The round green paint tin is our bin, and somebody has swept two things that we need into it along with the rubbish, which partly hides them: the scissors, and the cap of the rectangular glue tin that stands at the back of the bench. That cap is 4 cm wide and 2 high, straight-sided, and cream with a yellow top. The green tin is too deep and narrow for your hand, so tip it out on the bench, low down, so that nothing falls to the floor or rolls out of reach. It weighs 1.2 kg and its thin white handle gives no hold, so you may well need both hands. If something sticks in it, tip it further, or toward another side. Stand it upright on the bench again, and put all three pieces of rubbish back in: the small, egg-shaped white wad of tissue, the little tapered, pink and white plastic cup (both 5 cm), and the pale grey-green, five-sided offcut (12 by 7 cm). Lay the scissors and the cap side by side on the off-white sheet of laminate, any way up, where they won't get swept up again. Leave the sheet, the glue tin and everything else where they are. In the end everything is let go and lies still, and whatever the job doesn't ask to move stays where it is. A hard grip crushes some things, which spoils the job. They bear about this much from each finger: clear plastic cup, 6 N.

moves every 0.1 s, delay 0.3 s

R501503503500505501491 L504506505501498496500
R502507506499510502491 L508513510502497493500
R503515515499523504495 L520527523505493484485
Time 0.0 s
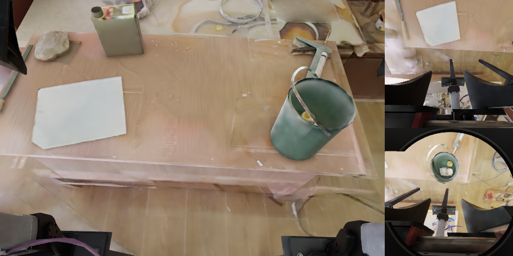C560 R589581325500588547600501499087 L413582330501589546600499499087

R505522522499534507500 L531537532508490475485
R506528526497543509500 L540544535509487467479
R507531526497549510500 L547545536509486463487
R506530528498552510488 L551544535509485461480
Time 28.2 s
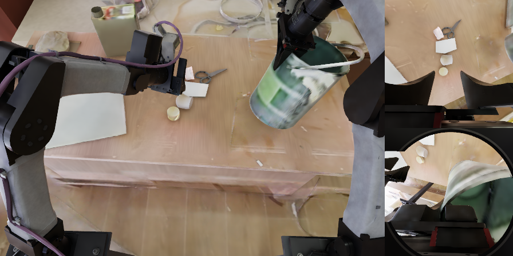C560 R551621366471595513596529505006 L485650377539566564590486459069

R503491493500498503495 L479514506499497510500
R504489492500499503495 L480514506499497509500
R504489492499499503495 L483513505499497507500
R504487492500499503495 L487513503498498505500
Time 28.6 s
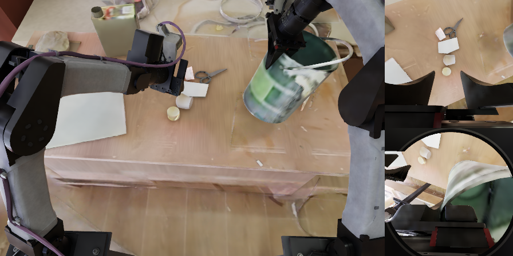C560 R547622367470594515595528514006 L484650378537566565590493456069

R504486493500499503495 L490514501497498503500
R503486494500499503495 L493513500497498502500
R501486495501499504495 L495513499497499501500
R501486498502500503495 L497510498
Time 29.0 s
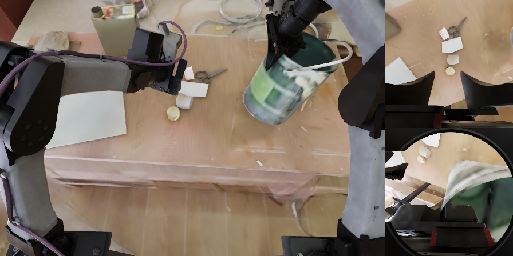C560 R548623367471595514595527514006 L481650379533567567590499457069

R501487501503501503495 L499505499
R502488502503501502495
R503491502503501501495 L501501499
R502494502 L502501499
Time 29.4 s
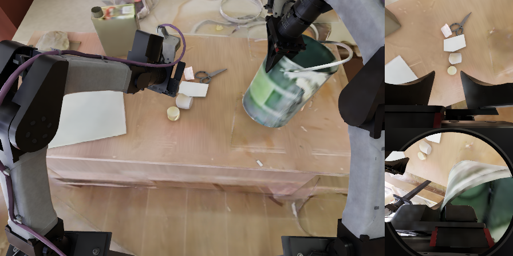C560 R547623365469594511594530516006 L480653379531569566591500458069

R501498502
hold
R500502501
R500502501
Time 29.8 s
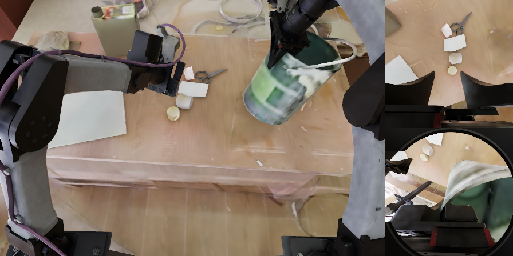C560 R548620365467594514594530515006 L479653379530569566591500458069

hold
hold
R500502499
hold
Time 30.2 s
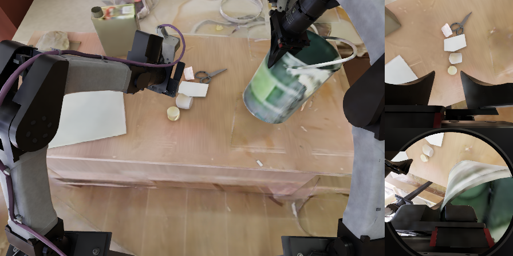C560 R548619365467593515594530516006 L479653379530569566591500458069

R503504497499499499495 L502504498497501501500
R505506494499497498495 L503509497495502502500
R514512487500493495495 L507519496489504505500
R522516481501490491495 L511525495484507508500
R531519476502487488495 L514527496483509508500
R538521473503484486495 L515525497485510508500
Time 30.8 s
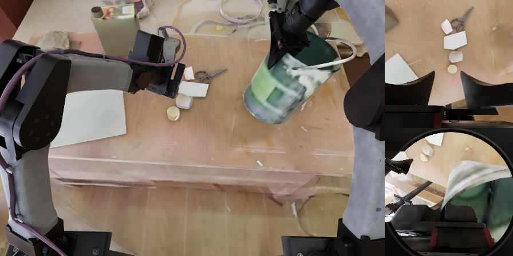C560 R548621365467593514594530517006 L479656378529573562591500458069

R542523473505483485495 L516516498490509505500
R543525473505482484495 L516510498494508503500
R543525473505482484495 L513502499498506501500
R542524473505482484495 L510499499500504500500
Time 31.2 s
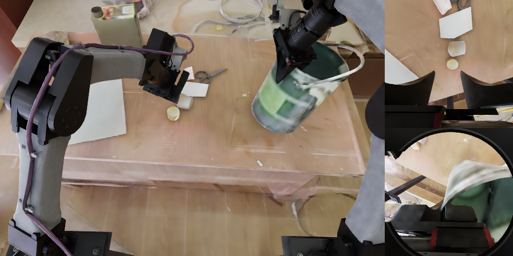C560 R555626356472595512592524530006 L479667376522588542589500454069

R542525474505482485495 L508498498500503499500
R542524475505482484495 L508498497500503499500
R540525478505483485495 L508498498500503499500
R538527480505484485495 L508498498500503500500
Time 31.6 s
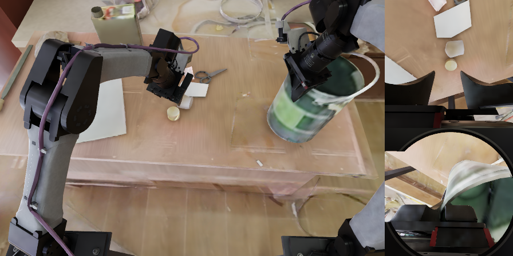C560 R565633347478596515588513545006 L481668376521590539587500451069

R532525486503488487495 L507498498
R526522490501490489495 L505499498
R519523494500493491495 L502501499
R514525498500495492495
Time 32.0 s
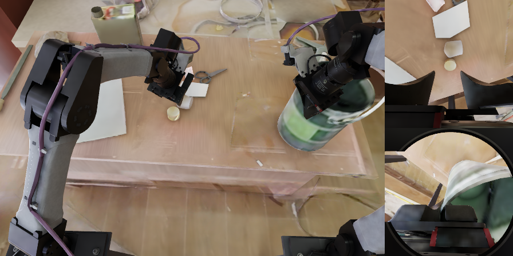C560 R573639338482597518581505558006 L482668376522590538587500450069

R512525499499497493495
R511525499499498493495
R507530489493498496495
R504535478488499498495
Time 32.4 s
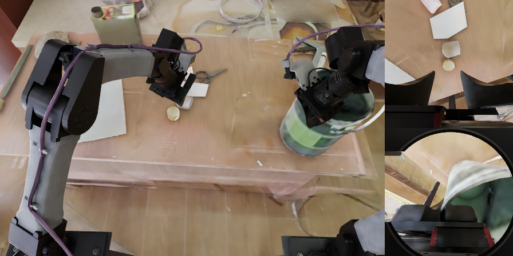C560 R575645335483597518578502562006 L483668376523590538586500449069

R501535472484499499540
R500535469482499500540
R503530478486500498532
R503528482488500498506
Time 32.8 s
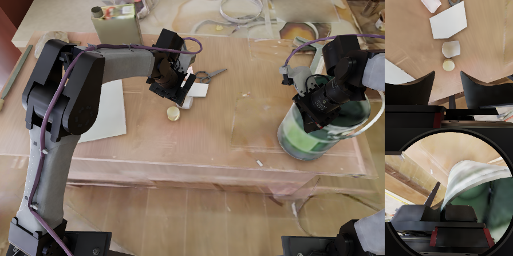C560 R575648333481597517578504563012 L483668376523590538586500449069

R504520485489499498500
R504513488490499497500
R505496491491500497500
R505481496493500497500
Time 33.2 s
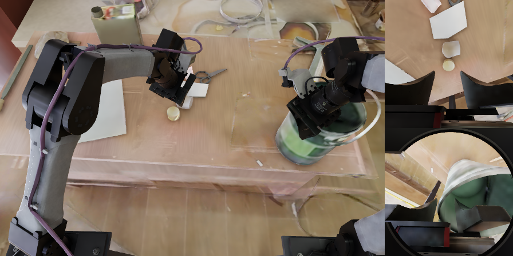C560 R575649332481597516578505563049 L483668376523590538586500449069

R505470500495500497500
R506466504496500496500
R506472503495500496500
R506479503494499496500
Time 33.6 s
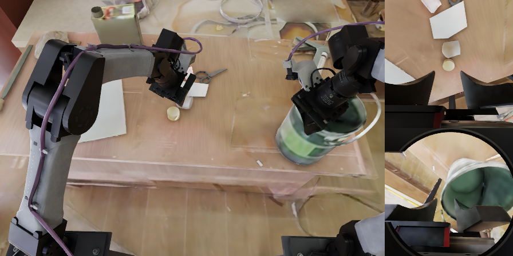C560 R575638332482597516578504563049 L483668376523590538586500449069

R506493502493499496500
R506503502492500496500
R505516500490500497500
R504523498489500497500
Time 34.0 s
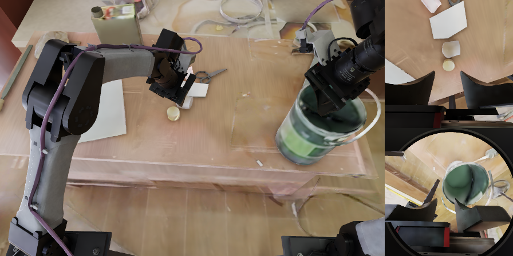C560 R576620334484596523578498563049 L483668376523590538586500449069

R504527498489500497500
R504527497488500497500
R503527497488500498500
R503527497488500498500
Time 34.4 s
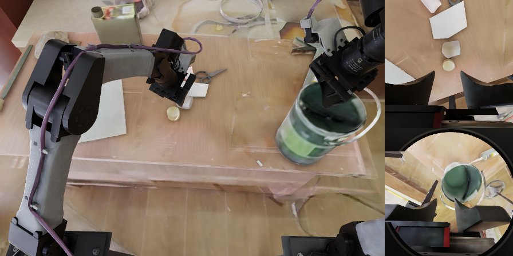C560 R577615335485596525577496563049 L483668376523590538586500449069

R503526499489500498500
R502525499490500498500
R501519499493500499500
R500513498495500500500
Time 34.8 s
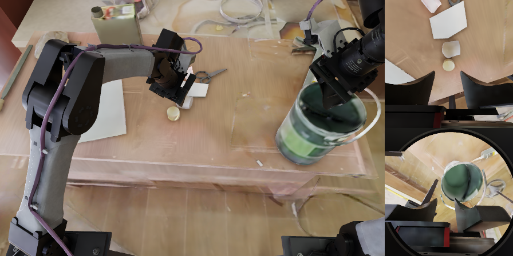C560 R577616335486596523577497563049 L483668376523590538586500449069

R500508498497500500500
R500506498
R500505498
R500504498
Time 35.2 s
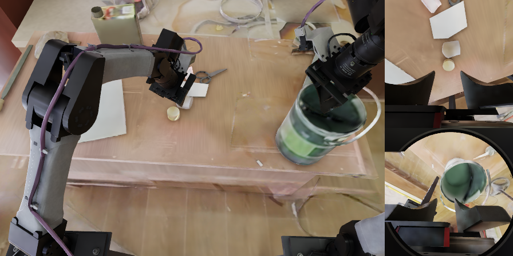C560 R577620335487598518577499563049 L483668376523590538586500449069

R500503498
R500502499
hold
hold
